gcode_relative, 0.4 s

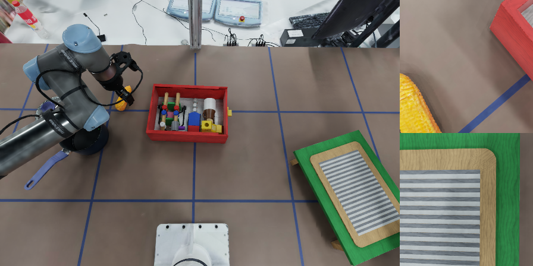R 265 -674 252, -3 8 -100, 30 -95 -8, 43. L 597 277 116, 3 0 -100, -66 -75 -2, 62. Camera 188 -20 788, 36 -1 -93, 0 -100 1

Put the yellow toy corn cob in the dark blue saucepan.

T1 G91 G1 X0.0 Y0.0 Z0.0 A0.0 B0.0 C0.0 S43.6
T2 G91 G1 X-9.8 Y31.9 Z1.2 A-0.2 B1.0 C15.3 S62.4
